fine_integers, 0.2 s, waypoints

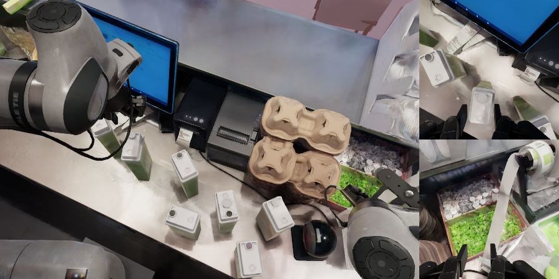R 422 -247 219, 58 -23 -78, -40 -91 -3, 34. L 354 365 291, 12 7 -99, 47 -88 0, 40. Camera 105 27 906, 41 18 -89, 41 -91 0
42228,-24708,21854,28027,-6042,9850,3413,35424,36505,29110,-30042,-7552,-2119,4042

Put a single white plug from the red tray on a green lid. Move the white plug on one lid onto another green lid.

49270,-26209,17588,28311,-4568,10064,3351,34849,34350,28984,-30066,-7456,-2025,4020
